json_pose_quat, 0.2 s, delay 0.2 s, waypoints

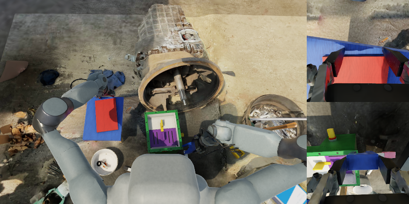R 281 -185 259, -5 30 -95, -99 -12 2, 52. L 588 318 220, 15 2 -99, 15 -99 0, 69. Camera 7 17 1583, 38 1 -93, 2 -100 -1
{"right": {"position": [0.281, -0.185, 0.259], "rotation": [0.096, -0.739, 0.655, 0.122], "gripper": 0.052}, "left": {"position": [0.588, 0.318, 0.220], "rotation": [0.006, -0.994, -0.077, -0.076], "gripper": 0.069}}

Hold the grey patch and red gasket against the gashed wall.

{"right": {"rotation": [0.096, -0.739, 0.656, 0.121], "gripper": 0.011}, "left": {"position": [0.562, 0.297, 0.218], "rotation": [0.000, -0.997, -0.014, -0.074], "gripper": 0.070}}
